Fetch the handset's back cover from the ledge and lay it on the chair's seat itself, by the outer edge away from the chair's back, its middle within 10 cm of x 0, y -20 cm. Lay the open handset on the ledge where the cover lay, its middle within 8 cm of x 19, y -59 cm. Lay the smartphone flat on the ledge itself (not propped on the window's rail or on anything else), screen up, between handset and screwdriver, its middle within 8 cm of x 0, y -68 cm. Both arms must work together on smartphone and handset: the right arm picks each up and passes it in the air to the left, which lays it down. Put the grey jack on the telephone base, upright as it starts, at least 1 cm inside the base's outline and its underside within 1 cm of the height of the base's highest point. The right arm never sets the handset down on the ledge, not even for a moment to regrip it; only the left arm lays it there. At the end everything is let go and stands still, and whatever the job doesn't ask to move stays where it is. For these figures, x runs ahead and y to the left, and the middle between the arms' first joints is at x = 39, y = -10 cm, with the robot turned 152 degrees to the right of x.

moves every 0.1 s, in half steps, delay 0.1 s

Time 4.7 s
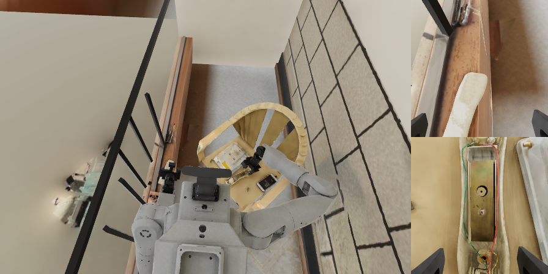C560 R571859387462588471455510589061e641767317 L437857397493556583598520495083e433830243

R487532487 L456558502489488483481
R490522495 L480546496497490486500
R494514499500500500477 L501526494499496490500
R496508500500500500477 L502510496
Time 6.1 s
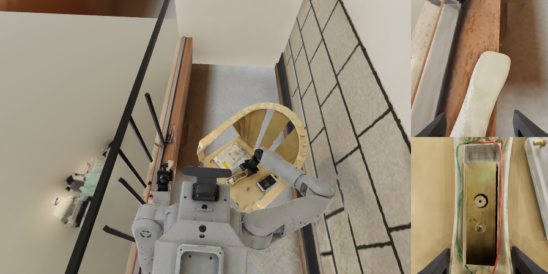C560 R569864385463588470455511589050e640770317 L428868398493562578600509502057e435831246

R514378497
R518360498502504500490
R519352490 Le488498499
R521350488 Le486498499
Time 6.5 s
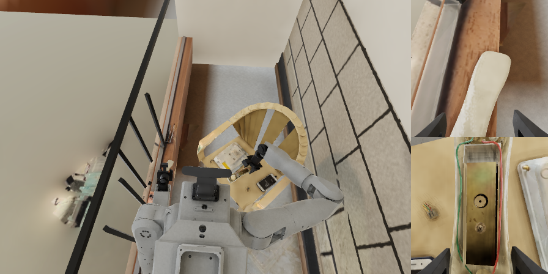C560 R571842384462588470456511589050e645762312 L428868398493562578600509502057e435831246

R521350488502502500490
R519350488
R519356486502504500490
R519362486
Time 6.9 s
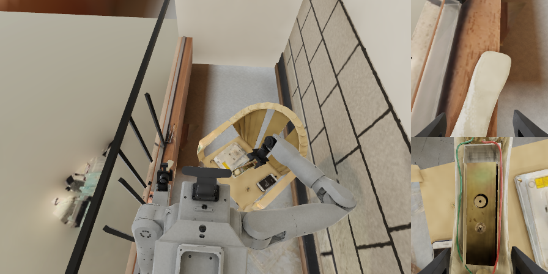C560 R574815381462588471458511590050e649752306 L428868398493562578600509502057e433831246

R515388489
R511414491
R505452494
R499474494
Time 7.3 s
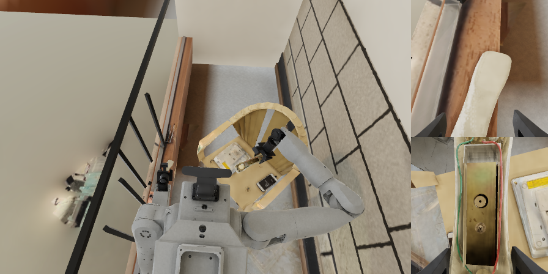C560 R577795381462588473459510591050e651746302 L428868398493562578600509502057e433831246

R498488494
R497492492
R499494494
R499494494
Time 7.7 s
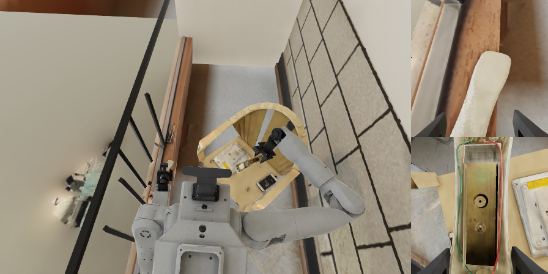C560 R577794380462588473459510591050e651746301 L428868398493562578600509502057e433831246

R498494496
R500496498
hold
hold
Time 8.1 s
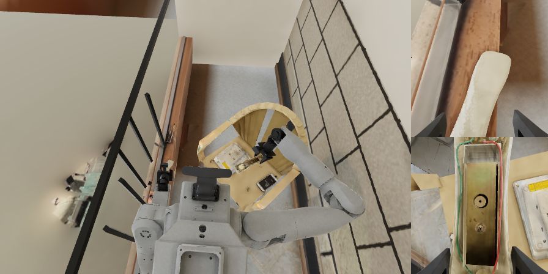C560 R577794379462588472458511590050e651745301 L428868398493562578600509502057e433831246

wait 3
L501506506500502502500
L503510510
L502520522501506506500
L503526532501508510500
L501526540503508512500
L502524542503506510500
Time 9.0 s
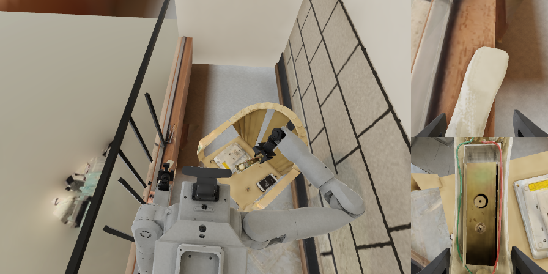C560 R577794379462588472459511590050e652745301 L429873401493563578599513498057e430832249

L501526534501504506500
L500524528
L496520526
L498520524
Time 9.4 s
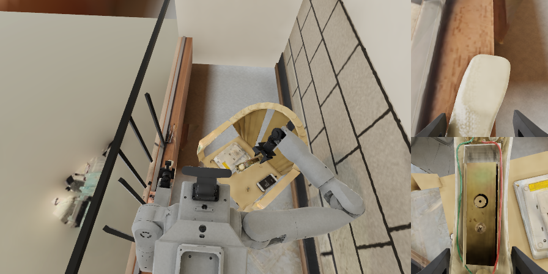C560 R577794379462588472458511590050e652745301 L429878406493563578599516496057e429834255

L500516520502502502476
L501512514500502502476
L504510506500502500486
L502506504500500500493
